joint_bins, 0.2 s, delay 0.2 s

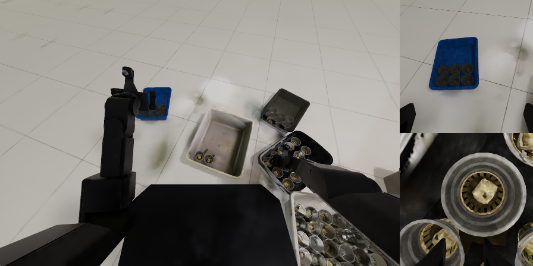R joints -27 23 -5 -2 -16 21 19, 460 -439 57, 30 6 -95, -30 -94 -15, 34. L joints 11 -10 1 105 2 0 -59, 609 269 474, 84 10 -53, 3 -99 -14, 99. Torso joints 288. Base. Camera 219 26 846, 50 0 -87, 0 -100 0

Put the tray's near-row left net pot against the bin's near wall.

128 128 116 126 134 126 130 0 129 128 128 129 128 128 127 254 128 128 128 128
